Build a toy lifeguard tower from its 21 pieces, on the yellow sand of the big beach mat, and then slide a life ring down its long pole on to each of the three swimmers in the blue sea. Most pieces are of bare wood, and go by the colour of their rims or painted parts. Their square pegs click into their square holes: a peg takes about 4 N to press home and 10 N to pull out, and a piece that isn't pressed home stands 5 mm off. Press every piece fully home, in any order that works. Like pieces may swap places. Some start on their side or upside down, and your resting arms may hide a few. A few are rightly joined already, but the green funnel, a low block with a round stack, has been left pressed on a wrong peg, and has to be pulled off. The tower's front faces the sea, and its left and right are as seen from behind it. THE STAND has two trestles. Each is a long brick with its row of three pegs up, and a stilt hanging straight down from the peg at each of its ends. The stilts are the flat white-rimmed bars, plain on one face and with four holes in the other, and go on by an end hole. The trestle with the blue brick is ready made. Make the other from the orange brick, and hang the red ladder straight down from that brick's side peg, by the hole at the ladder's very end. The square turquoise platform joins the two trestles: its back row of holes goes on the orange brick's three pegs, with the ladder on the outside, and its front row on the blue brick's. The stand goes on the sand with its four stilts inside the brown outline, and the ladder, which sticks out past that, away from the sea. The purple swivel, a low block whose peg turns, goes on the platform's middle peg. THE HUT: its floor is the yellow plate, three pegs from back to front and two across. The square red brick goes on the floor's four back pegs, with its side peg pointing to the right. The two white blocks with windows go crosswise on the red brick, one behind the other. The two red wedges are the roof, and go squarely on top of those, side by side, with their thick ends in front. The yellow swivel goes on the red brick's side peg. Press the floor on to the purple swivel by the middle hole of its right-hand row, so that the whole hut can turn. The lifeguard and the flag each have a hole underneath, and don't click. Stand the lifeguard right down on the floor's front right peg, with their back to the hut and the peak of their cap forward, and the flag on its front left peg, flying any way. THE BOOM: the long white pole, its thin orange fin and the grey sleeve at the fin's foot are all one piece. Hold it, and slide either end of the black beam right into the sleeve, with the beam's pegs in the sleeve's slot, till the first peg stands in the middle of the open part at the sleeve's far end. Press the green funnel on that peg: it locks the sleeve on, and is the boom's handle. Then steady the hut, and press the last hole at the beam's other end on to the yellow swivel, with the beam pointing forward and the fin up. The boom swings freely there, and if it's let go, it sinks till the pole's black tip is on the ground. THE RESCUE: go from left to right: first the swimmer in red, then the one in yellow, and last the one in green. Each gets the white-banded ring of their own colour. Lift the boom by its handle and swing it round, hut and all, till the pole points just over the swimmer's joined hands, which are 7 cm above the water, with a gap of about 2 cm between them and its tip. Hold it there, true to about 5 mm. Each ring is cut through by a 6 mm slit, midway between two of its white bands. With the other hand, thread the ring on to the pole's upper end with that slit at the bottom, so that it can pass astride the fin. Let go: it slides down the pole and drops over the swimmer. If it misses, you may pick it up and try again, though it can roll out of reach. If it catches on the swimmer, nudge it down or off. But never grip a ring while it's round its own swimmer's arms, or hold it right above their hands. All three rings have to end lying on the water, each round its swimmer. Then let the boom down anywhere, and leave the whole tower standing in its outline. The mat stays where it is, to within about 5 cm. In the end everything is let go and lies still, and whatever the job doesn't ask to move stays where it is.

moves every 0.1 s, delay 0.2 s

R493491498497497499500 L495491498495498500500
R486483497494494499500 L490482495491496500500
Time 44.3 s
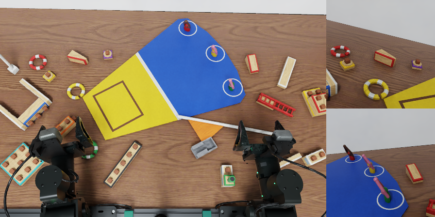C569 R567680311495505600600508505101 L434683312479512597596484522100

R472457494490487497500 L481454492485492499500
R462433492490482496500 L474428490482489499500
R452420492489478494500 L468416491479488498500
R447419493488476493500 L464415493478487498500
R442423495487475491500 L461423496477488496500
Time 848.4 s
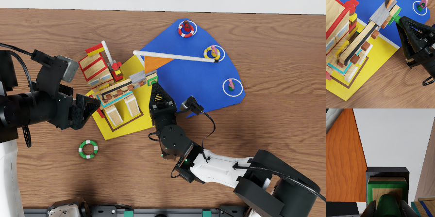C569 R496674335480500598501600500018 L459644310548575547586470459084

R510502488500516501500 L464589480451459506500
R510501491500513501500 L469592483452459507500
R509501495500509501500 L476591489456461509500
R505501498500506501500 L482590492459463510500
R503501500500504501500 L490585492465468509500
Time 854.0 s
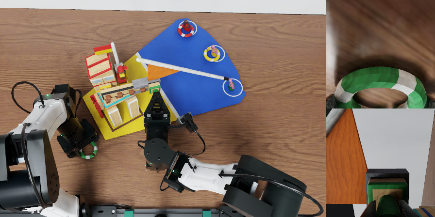C569 R497675330500499600500600501018 L445724300515596478579502561060

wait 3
L499489506503500501490
L498478511506500501490
L497464512507501500490
L496453512509502499490
L499444512514511494490
L504439512518520490490
L509433510526531485490
L514429510532539481490
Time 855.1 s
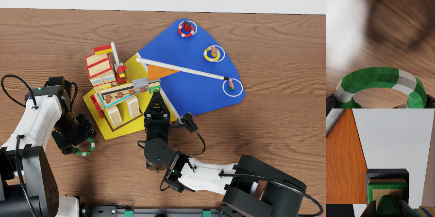C569 R497675330500499600500600501018 L445711301516597480582498557060

L518426504537545481490
L521425501540549483490
L524425501543550486490
L525426504546549488490
L527431522546549490490
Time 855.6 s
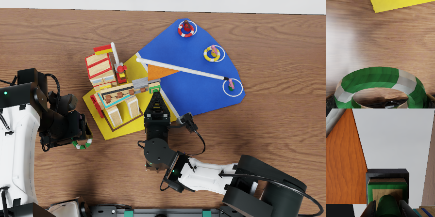C569 R497675330500499600500600501018 L450684299533594500594467508060

L528436537546549491490
L531436550547548492490
L534437554546547493490
L537435552548545494490
L539433548550544494490
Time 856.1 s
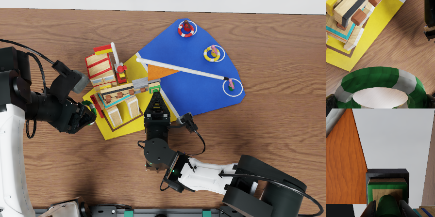C569 R497675330500499600500600501018 L458660311551583523574471439060

L540438538547540495490
L541444532544537495490
L538464520532528495490
L534480511522520495490
L524492503512512495490
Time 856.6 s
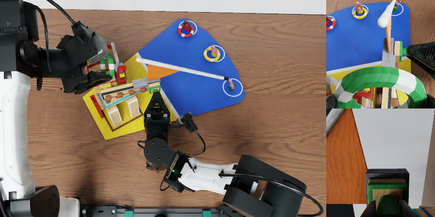C569 R497675330500499600500600501018 L472640330570563533533513406060

L516500499504507496490
L509500496501504496490
L506496496502503497490
L505495496502503497490
L505495495502503497490
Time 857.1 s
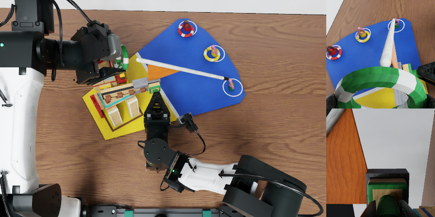C569 R497675330500499600500600501018 L479639333575558532522525406060

L505495495502503497490
L504495495502503497490
L504494495502503497490
L504494495502503497490
L504494495501502497490
L504494495501502497490
L504494495502503497490
L504494495502503497490
L505494495502503497490
L504494495501502497490
L504494495502502497490
L504494495502503497490
L504494495501503497490
L504494495502503497490
L504494495501502497490
L504494495501502497490
L504494495502503497490
L504494495502503497490
L504494495502503497490
L504494495501502497490
L504494495501502497490
L504494495501502497490
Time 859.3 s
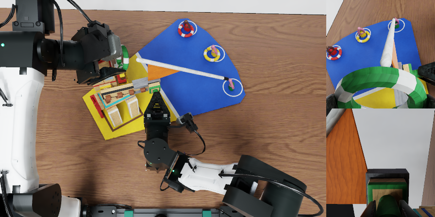C569 R497675330500499600500600501018 L479639334575557532522525406060

L504495495501502497490
R500499500 L508499499500502498490
R500497500501500500500 L511503502499501499490
R500497500 L516506503498501498490
R500497500 L517510503497500497490
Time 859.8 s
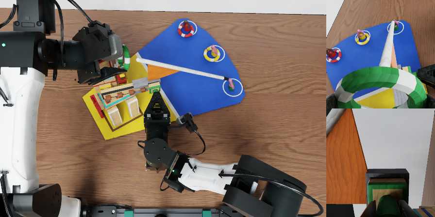C569 R497675330500499600500600501018 L481639334576556532521525405060

R500498500 L515513502496499498490
R500498500 L513513500497499499490
L512511500
L512510499
L510507498
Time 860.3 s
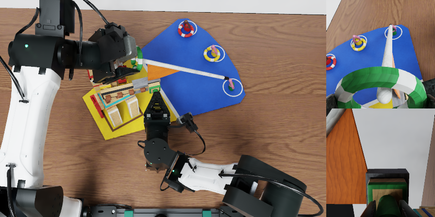C569 R497675330500499600501600501018 L487644336578556529519523405060

L509505496
L505499495
L502495494
L499491494
L499491494
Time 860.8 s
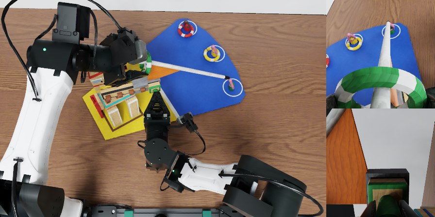C569 R497674330500499600501600501018 L492650337577557528519521404060

L499491494
L499491495
L499491495
L499491495
L499491495
L499491495
L499491495
L499492495
L500495497
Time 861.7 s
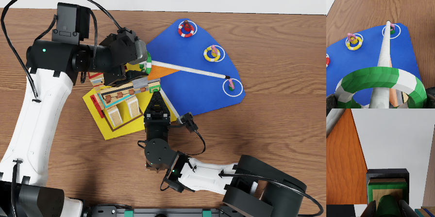C569 R497674330500498600501600502018 L492650337577557529520521404060

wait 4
L499501500
L498501501500499501490
hold
hold
hold
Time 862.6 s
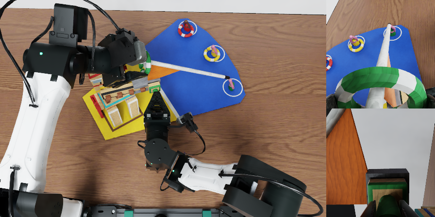C569 R497674330500498600500600502018 L491648336577556530520523405060

hold
L502502501500502499490
L505505501499504497490
L507507502498506495490
L509510502498507494490
L508510503498506495490
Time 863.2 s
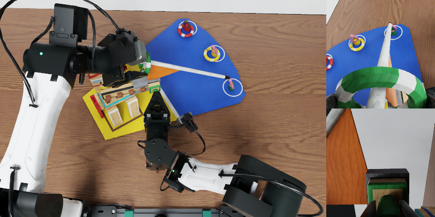C569 R497674330500498600500600502018 L491648336577556530520523405060

L506510503497505496490
L504508503497504498490
L503507503498503498490
L503507503498502498490
L503506503498502498490
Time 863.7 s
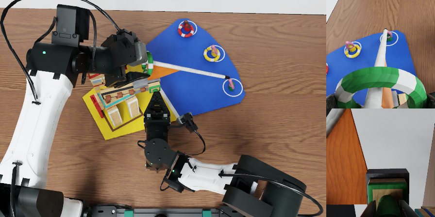C569 R497674330500498600500600502018 L493649336580553527518522404060

L502506502498502499490
L502506502498502499490
L502506502498502499490
L502506502498502499490
L502506502498502499490
L502506502498502499490
L502505502498502499490
L502504502
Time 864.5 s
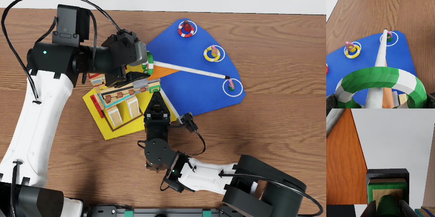C569 R497674330500498600500600502018 L493649336581553526517522404060

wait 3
L497496499501498501490
L494493499502496503490
L491490498503494505490
L489487497504492507490
L490485497505493505490
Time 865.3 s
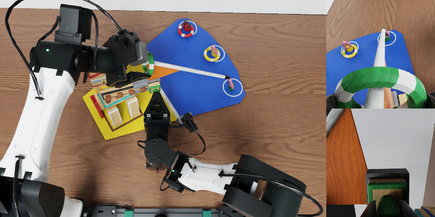C569 R497674330500498600500600502018 L493651337581553525516520403060

L492485497505494504490
L495487498504496502490
L496489498503497502490
L496489498503497501490
L496489498503497501490
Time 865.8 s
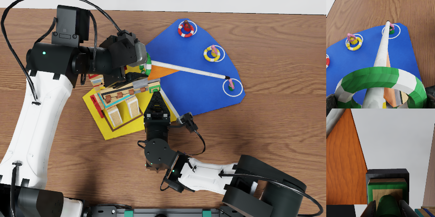C569 R497674330500498600500600502018 L491650336577556529519522404060

L496489498503497501490
L497489498503497501490
L497489498503497501490
L496489498503497501490
L496489498503497501490
L496489498503497501490
L496489498503497501490
L497489498503497501490
L497489498503498501490
L497490498503498501490
L497491499503498501490
L497491499503498501490
L498491499503499501490
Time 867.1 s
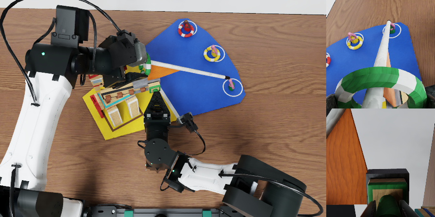C569 R497674330500498600500600502018 L491650336577557530520522405060

L498490499503499501490
L498490499503499501490
L498490499503499501490
L498490499503499501490
L498490500504499501490
L498490500504499501490
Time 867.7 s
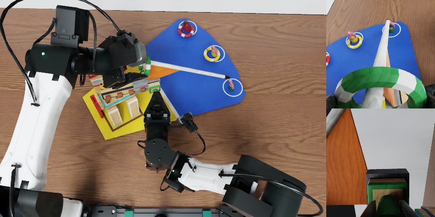C569 R497674330500498600500600502018 L491650336577557529520522405060

L498490500504499501490
L502494501502501498490
L506498502501504496490
L507500503501505495490
L508503504500505494490
L507505503499505495490
L505506500498504496490
L503506502499503498490
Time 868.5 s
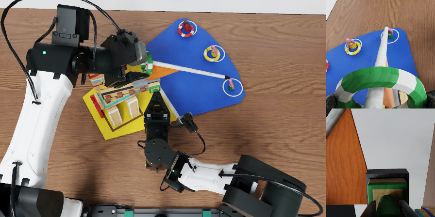C569 R497674330500498600500600502018 L493649336580554527518521404060

L502506504500501499490
L503508504499502498490
L504509502498503497490
L503510501497503498490
L502509501497502498490
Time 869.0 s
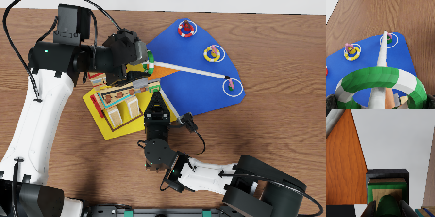C569 R497674330500498600500600502018 L494649337582552526517521404060

L502508501
L501507501
L501507501
L501507501
L501507501
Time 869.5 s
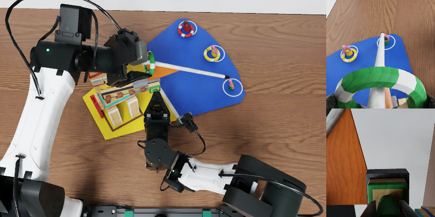C569 R497674330500498600500600502018 L494650336583551524516520403060

L501507501
L501507501
L501507501
L501506501
L501504501
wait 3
L501501501500501500490
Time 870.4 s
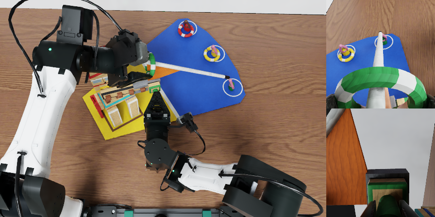C569 R497674330500498600500600502018 L495652337583551522515518403060

L502502501500502499490
L502503501500502498490
L503502501500502497490
L502501500
hold
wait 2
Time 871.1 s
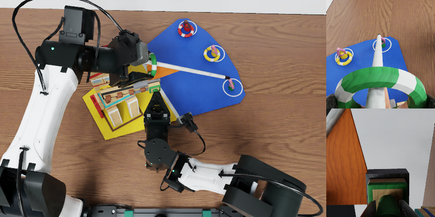C569 R497674330500498600500600502018 L496653337585549520513517402060

hold
L501500500500501500514
L501500500500501500512
L500499500500500500510
hold
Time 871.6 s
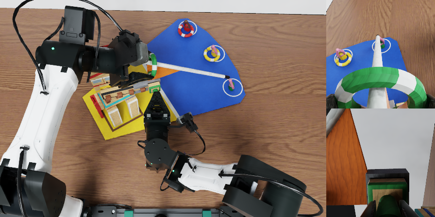C569 R497674330500498600500600502018 L496653337585548520513517402066

L499498500
hold
hold
hold
hold
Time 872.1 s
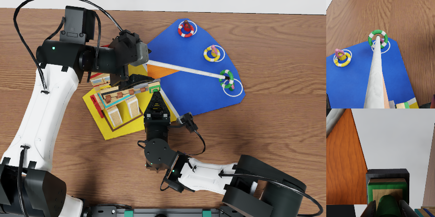C569 R497674330500498600500600502018 L496653337586548519513517402071

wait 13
L500498500
L500498500
L500498500
L500498500
L500498500
L500498500
L500498500
L500498500
hold
hold
hold
hold
L494493500
L488486500501499500500
L480480498
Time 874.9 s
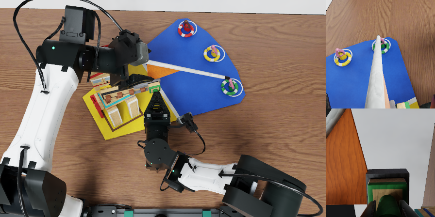C569 R497674330500498600500600502018 L496653337585549519513516402071

L473480496
L470478495504501500500
R500502500 L470477495505502499500
R501507499499500499500 L462483503509500499500
R503512498498500498500 L453489511513498498500
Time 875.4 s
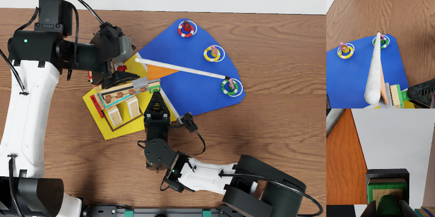C569 R497674330500498600500600502018 L486643333584551521516515402071

R501515499 L439495515520494499500
R499517499499500500500 L430496514526492501500
R498519500 L423502512527490502500
R497521499 L421507507526489503500
R497519499 L430519499519490502500
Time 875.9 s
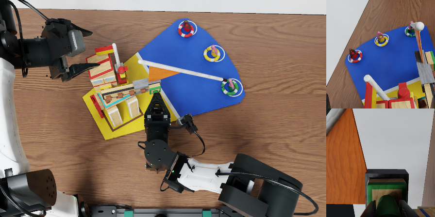C569 R497676330501498600499600502018 L461637339579544543528536411071

R497518498498499497500 L439529492513491500500
R498513498499499498500 L460548483501493494500
R498509498 L475563478493494489500
R499507499 L491574471486495485500
R499506499 L499577466484494483500
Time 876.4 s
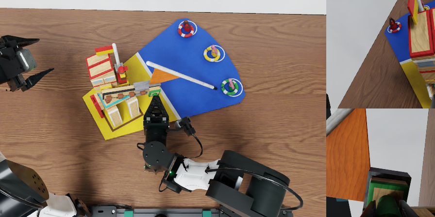C569 R497681330502499600499600501018 L433649339569537562543548424071

R499505499 L508574461483494481500
R499505499 L514570457483493480500
R499505499 L518554462486495482500
R499505499 L520541467489496485500
R499504499 L515523480495498491500
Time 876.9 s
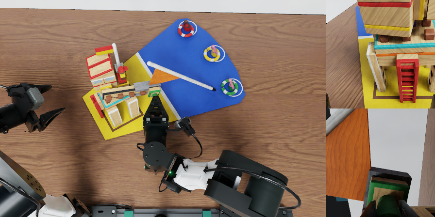C569 R497681330502499600499600501018 L433679324572538558558513420071

R499504499 L509513488498499494500
R499504499 L504506495501499497500
R499504499 L503505496
R499504499 L504505496500499497500
R500504499 L503504496500499497500
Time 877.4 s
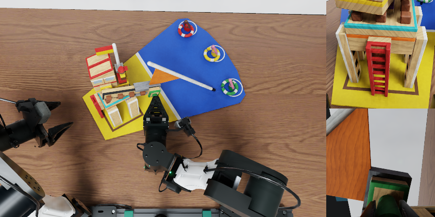C569 R497682330501499600499600501018 L437686318574536556560502420071

R500503499 L503504496500499497500
R500502500 L503504497501499497500
L503504497501499497500
L503504497500498497500
L503504497500498497500
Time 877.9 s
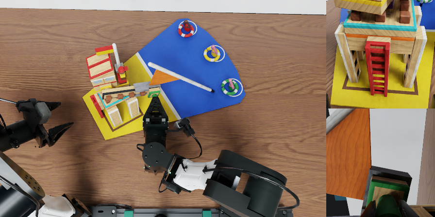C569 R496682330501499600500600501018 L437686318574536556560502420071

L503504496500499497500
L504503496500499497500
L503503497500499497500
L503503497500498497500
L503503497500499497500
L503503496500499497500
L503503497500499497500
L503503497500499497500
L503503496500499497500
L503503497500499497500
L503503497500499497500
L503503497500499497500
L503503497500498497500
L503503497500499497500
L503502497500499497500
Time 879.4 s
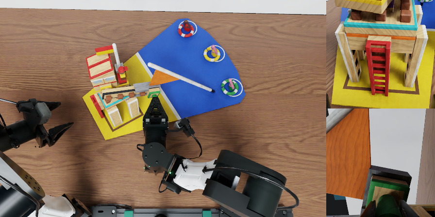C569 R496683329501499600500600501018 L437687318574536556560503420071

L502501498
R501500500500500499535 L502502498
R501500500500500500535 L502501498
R500499500500500500518 L502501498
L502502498
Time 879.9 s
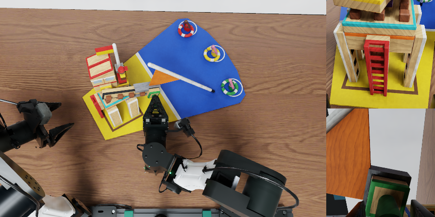C569 R496683329501499600500600501043 L437687317574536556560502420071

L502502498
L502501498
L502501498
L502502498
R500499499 L502502498
R500499498 L502501498
R501498491 L502501498
R501498484 L502502498
R501497475 L502502498
R504494470 L502501498
R507491470501503502500 L502501498
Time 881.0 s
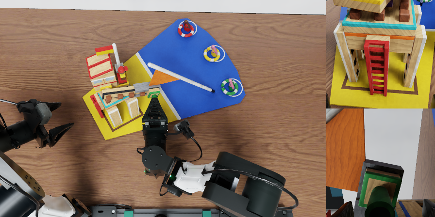C569 R495685326498500600502600500051 L437687317574536556560502420071

R509489472501504503500 L502502498
R510489480501504503500 L502502498
R509491487501504503500 L502501498
R508492494501504503500 L502501498
R506493496501503503500 L502502498
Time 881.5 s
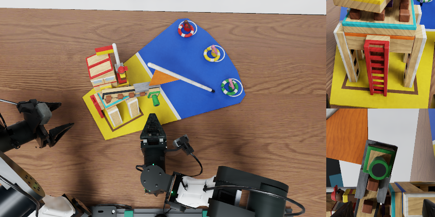C569 R495684316497500600503600500051 L437687317574536556560502420071

R506493497500503503500 L502501498
R505494497500502502500 L502501498
R504493497500502503500 L502501498
R504492497501502504500 L502502498
R504493497501502504500 L502502498
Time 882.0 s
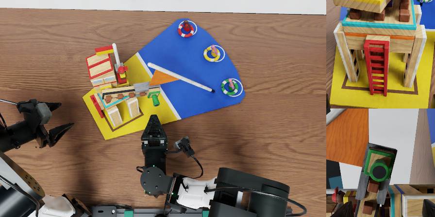C569 R495684315498500600504600500051 L437687317574536556560502420071

R504493498501502504500 L501501498
R504494498 L501501498
R504495498 L501501498
R504495498 L501501498
R504495498 L501501498
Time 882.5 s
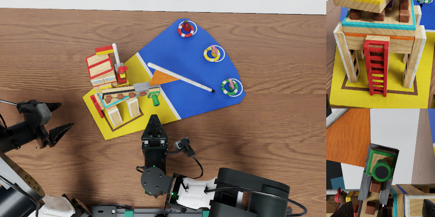C569 R495684315499500600502600500051 L437687317574536557560502420071

R504495498 L502501498
R504495498 L502501498
R503495498 L502501498
R502495498 L502501498
R501496499 L502501498
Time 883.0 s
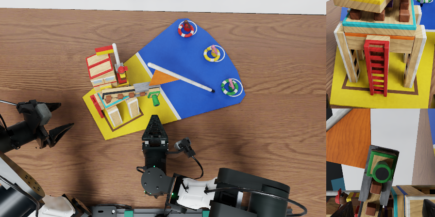C569 R496683315500500600502600500051 L437687317574536557560503420071

L502501499
L501501499
hold
hold
hold
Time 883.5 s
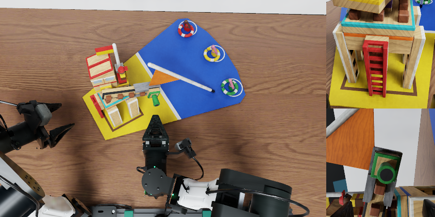C569 R496682315500499600501600501051 L437687317574535557560502420071

hold
hold
hold
hold
hold
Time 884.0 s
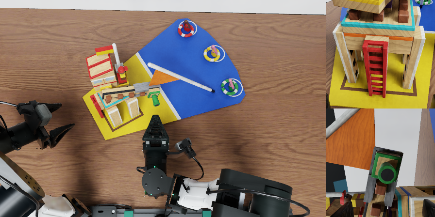C569 R496682315500499600501600501051 L437687317574535557561502420071

hold
hold
hold
hold
hold
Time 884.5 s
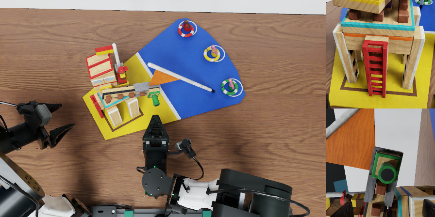C569 R496682315500499600500600501051 L437687317574535557561502420071

done
